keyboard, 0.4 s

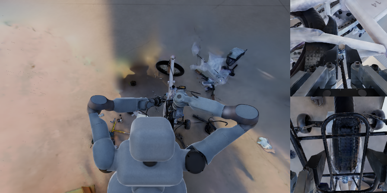R 238 1154 545, 2 99 17, -100 1 6, 60. L 188 1233 702, 66 60 45, 5 -64 77, 11. Camera 1565, 1 86 51, 100 -1 0

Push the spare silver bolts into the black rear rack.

R> x41 L> x11
